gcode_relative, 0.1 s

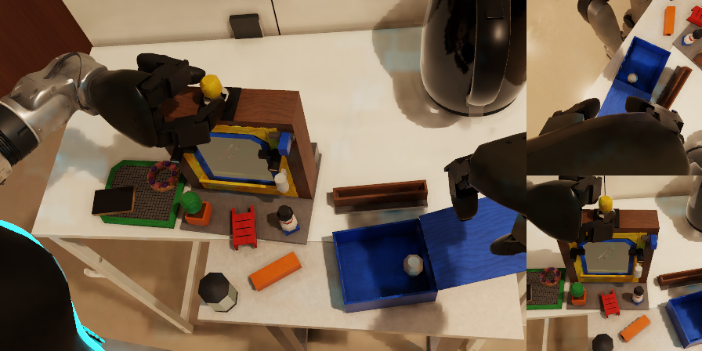R 253 -267 188, -25 25 -94, 74 67 -2, 32, tips -30 63 127, -27 102 122, -56 44 54. L 367 45 232, 70 -62 -35, -69 -72 -11, 35, tips 8 63 132, 4 105 135, 43 41 59. Camera 22 -196 708, 44 27 -86, 21 -96 -20

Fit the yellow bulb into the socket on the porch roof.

T1 G91 G1 X0.0 Y0.0 Z0.0 A0.0 B0.0 C0.0 S30.9
T2 G91 G1 X-1.1 Y-0.6 Z0.4 A-0.1 B0.1 C3.8 S42.5
T2 M100 (index) 0.2 0.9 0.2
